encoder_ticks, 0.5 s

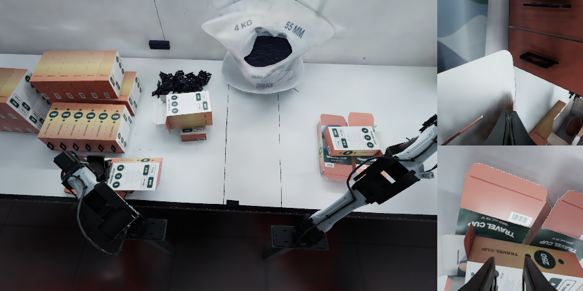R joints -53 120 121 -90 -8 109, 259 -617 177, 13 6 -99, -32 95 1, 22. L joints 52 69 36 -29 35 -47, 237 458 95, 69 -5 -72, 73 2 69, 3. Camera -171 -16 987, 49 3 -87, 5 -100 -1
1441,3410,3428,1025,1960,3284,22,2640,2835,2454,1722,2446,1514,3

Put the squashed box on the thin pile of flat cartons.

1441,3410,3428,1025,1960,3284,22,2767,2994,2560,1676,2525,1677,0
